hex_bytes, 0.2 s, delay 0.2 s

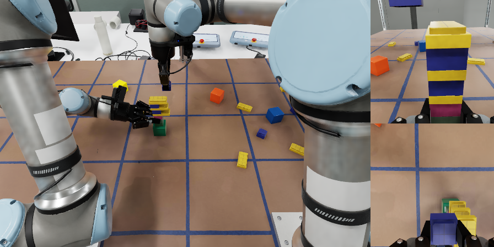R -71 459 635, 0 100 0, 2 0 -100, 32. L -109 588 597, 96 26 2, 2 1 -100, 32. Camera 668, 0 72 69, 100 1 0

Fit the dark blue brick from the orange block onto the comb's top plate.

7F7805813800800800FF8800800800800800800FF4
